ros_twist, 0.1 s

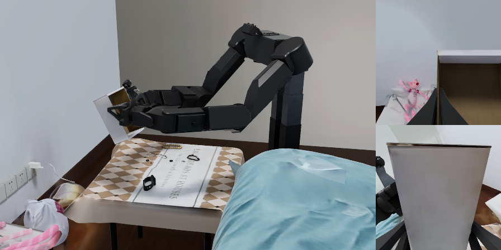R 653 65 294, 68 74 0, 65 -60 -47, 71. L 725 149 329, 75 -66 6, -66 -75 1, 3. Camera 977 1693 832, -32 -88 -34, -94 34 0

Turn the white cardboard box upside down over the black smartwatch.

right_twist: {linear: {x: 0.000, y: 0.000, z: 0.000}, angular: {x: 0.00, y: 0.00, z: 0.00}}
right_gripper: {position: 0.066}
left_twist: {linear: {x: 0.000, y: 0.000, z: 0.000}, angular: {x: 0.00, y: 0.00, z: 0.00}}
left_gripper: {position: 0.003}
